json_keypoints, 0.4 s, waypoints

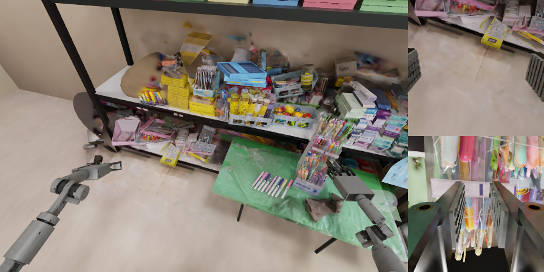R 604 -580 232, 97 -3 -22, 3 100 -1, 21. L 613 444 230, 75 0 -66, 1 -100 2, 81. Base. Camera 60 0 957, 71 1 -71, 0 -100 -1
{"right": {"points": [487.0, -576.0, 259.0, 603.3, -600.2, 232.7, 604.5, -559.5, 232.1]}, "left": {"points": [522.0, 443.9, 309.2, 613.2, 393.2, 231.3, 612.0, 493.8, 229.5]}, "base": [0.0, 0.0, 0.000]}

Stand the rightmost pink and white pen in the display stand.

{"right": {"points": [529.0, -536.3, 301.0, 648.9, -528.0, 281.0, 636.6, -489.1, 268.6]}, "left": {"points": [522.3, 443.7, 309.1, 613.4, 393.0, 231.2, 612.1, 493.5, 229.2]}, "base": [-0.1, 0.0, 0.000]}
